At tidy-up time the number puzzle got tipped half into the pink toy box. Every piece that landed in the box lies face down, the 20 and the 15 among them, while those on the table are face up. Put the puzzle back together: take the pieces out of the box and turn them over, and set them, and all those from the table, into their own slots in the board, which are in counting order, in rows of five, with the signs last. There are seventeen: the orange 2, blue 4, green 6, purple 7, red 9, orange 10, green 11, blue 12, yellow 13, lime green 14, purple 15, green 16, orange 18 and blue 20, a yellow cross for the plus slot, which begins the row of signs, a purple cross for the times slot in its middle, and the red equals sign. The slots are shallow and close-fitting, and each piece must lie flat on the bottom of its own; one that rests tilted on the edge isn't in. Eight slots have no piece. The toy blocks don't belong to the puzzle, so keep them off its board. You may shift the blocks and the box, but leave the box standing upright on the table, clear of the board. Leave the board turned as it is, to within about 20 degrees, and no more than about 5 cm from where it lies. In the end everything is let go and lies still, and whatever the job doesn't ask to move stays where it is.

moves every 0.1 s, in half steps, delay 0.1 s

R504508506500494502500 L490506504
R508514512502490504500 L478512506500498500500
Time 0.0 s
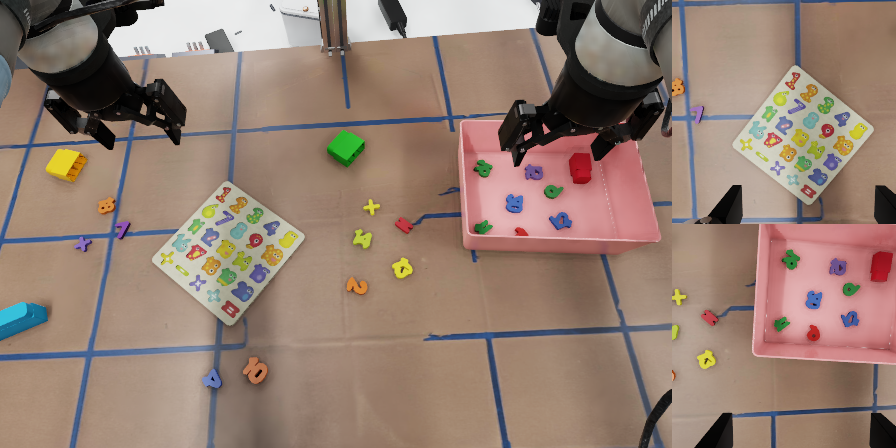C566 R557622321507600503600493501088 L426624334501600503600499503087

R518534532504474508500 L446532515500496500460
R527552550506462512500 L416548523498492500460
R539578574508442518460 L380570533498490500460
R551598593512428522460 L352586538498486500490
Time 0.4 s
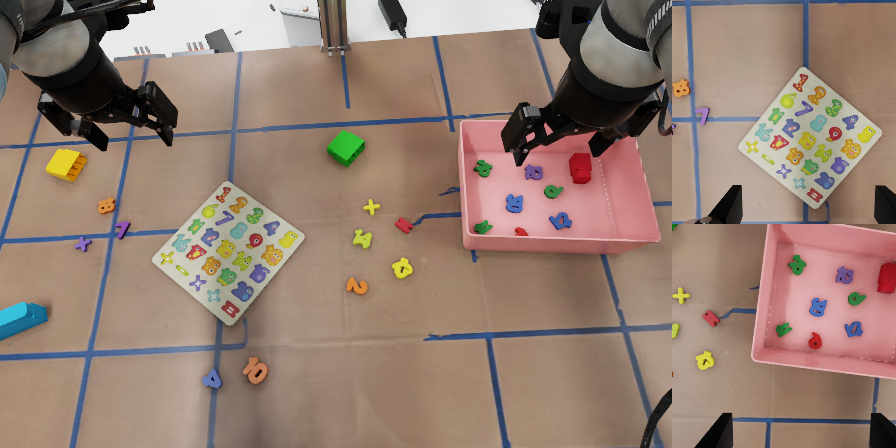C566 R559625325504600505599496510088 L421627336501600502600499504081

R557614605516418524460 L333598544498486500473
R563624613520412524490 L321604546498484500488
R559634615524412522460 L319614548498484502500
R555642615526414520474 L319622546498484502500
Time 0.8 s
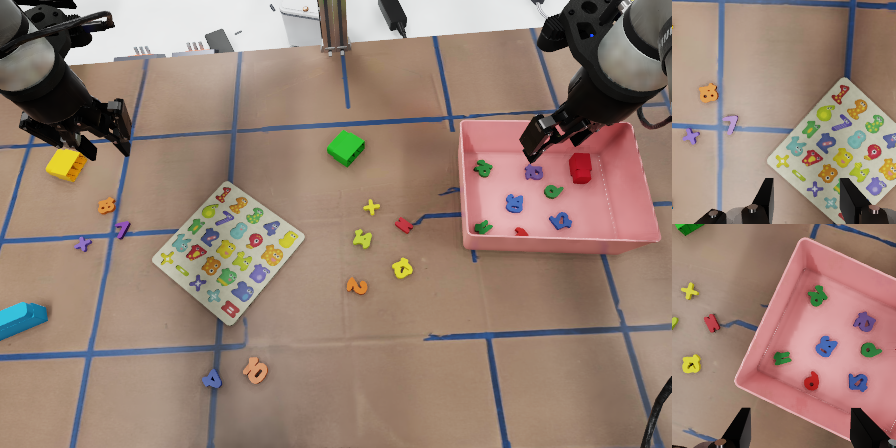C566 R565638337492599509591504541060 L402638341501600502599499510047

R543654610526422518488 L329636544498484502500
R533664604526428516493 L338648540498486500500
R517674594524440512495 L358666534498488500500
R505680586522450510500 L374678531498488500500
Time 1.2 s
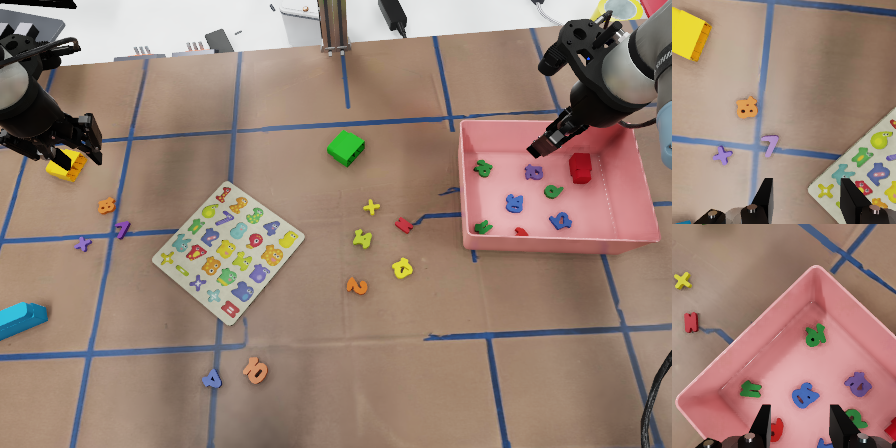C566 R571656350480597514572505570041 L381654347500600501599499516048

R491682574518462508500 L398690525498492500500
R481680564514470506500 L418696519498492500500
R475660552510480504500 L442682513
R472642540506486504500 L460666508
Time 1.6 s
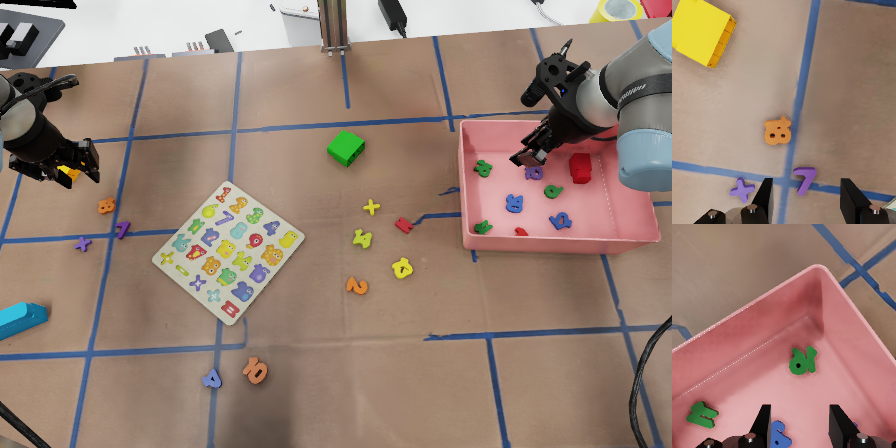C566 R571675359474595517559502581041 L369673350501600500598499520048

R472608528504492502500 L476630504
R476582520 L486598502
R484552512 L492564500
R490530506 L494538500
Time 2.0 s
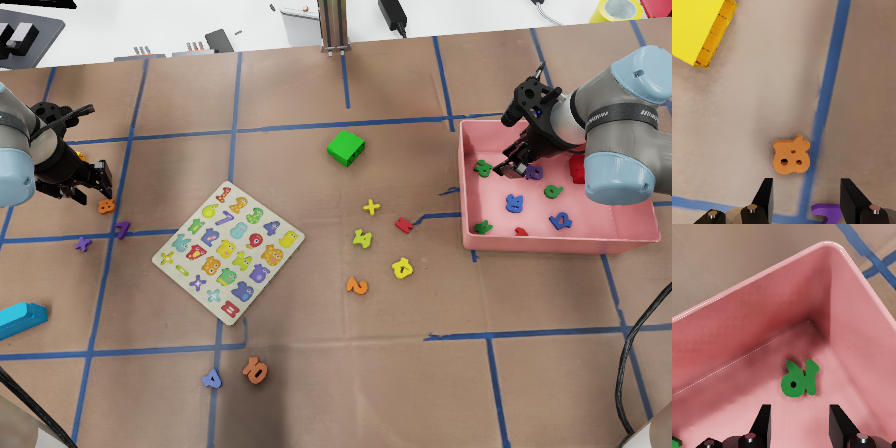C566 R568691363472594518555500584041 L365692351501600500598499522048

R494516504 L496520500
R496508502 L498510500
R496504500 L498504500
hold
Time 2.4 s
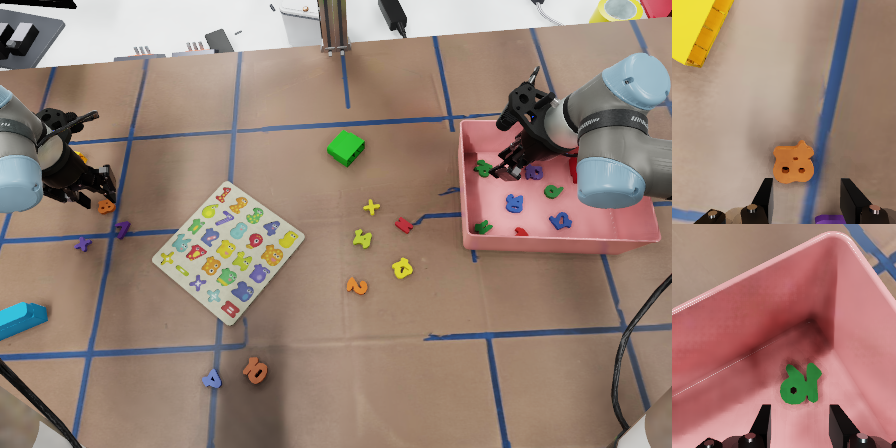C566 R567695364472594519554500584041 L364696351501600500598500522048

hold
hold
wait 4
R496514506500500500506 L494506504
R490530512500500500506 L490512510
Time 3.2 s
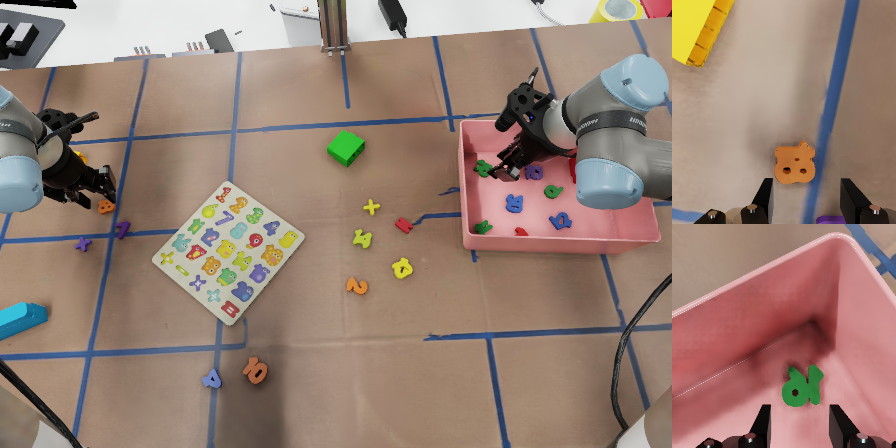C566 R566695364471594519554500584041 L364696351500600500598500522048

R486542516500500500506 L486526514500502500500
R484548518500500500506 L484538518
R488540514 L486542514
R492528510 L490540510
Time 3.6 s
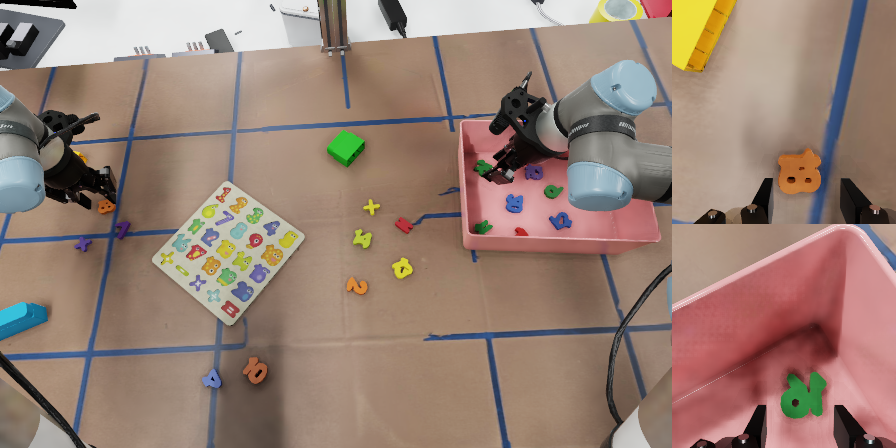C566 R565700365471594518554500584047 L363699352501600499598500521048

R496516506 L494528506
R500508504 L496518504
R500504504500500500460 L498508504502500502460
R502500502500500500460 L500504502502500502460
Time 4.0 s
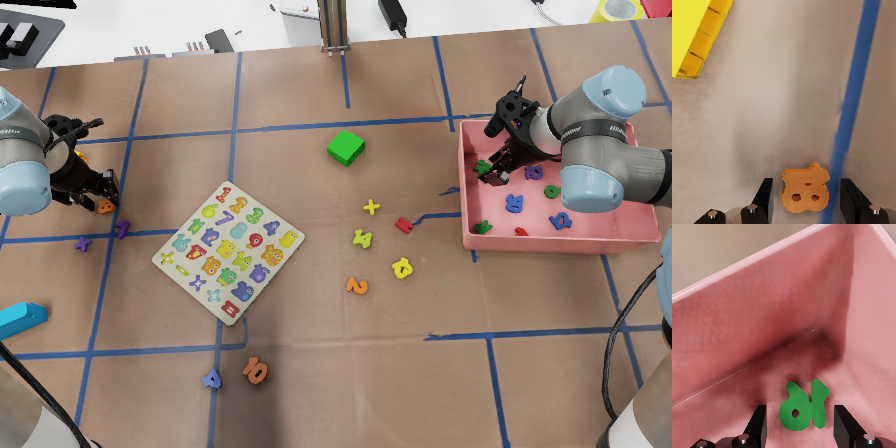C566 R564703366471594518554500584047 L362703353500600500598500521048

R502500502500500500460 L500500502500500500460
hold
R502498500500500500461 L502498500500500500464
R502498498500500500469 L502498500500500500467
